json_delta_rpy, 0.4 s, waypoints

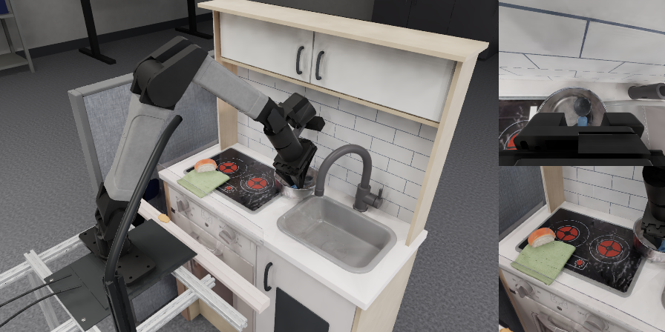R 436 -139 94, 51 -13 -85, 0 -99 16, 17. Camera -245 -619 682, 61 58 -54, 69 -73 0

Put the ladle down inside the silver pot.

{"arm": {"position": {"x": -4.4, "y": 1.2, "z": -3.3}, "rotation": {"roll": -0.2, "pitch": 0.1, "yaw": -0.2}, "grip": 0.00}}
